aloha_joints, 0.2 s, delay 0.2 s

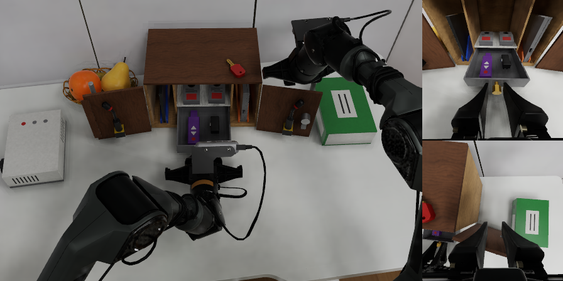R joints 9 113 -91 -8 46 15, 490 -234 159, 44 0 -90, 0 -100 -1, 28. L joints -53 138 -69 -63 -51 25, 404 -21 32, 90 -10 -42, -11 -99 1, 28. Camera -125 36 869, 56 -8 -83, -14 -99 0
[-0.927, 2.414, -1.201, -1.093, -0.897, 0.441, 0.28, 0.151, 1.971, -1.594, -0.137, 0.803, 0.261, 0.28]

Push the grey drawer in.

[-0.795, 2.509, -1.480, -1.096, -0.739, 0.628, 0.28, 0.151, 1.971, -1.594, -0.137, 0.803, 0.261, 0.28]
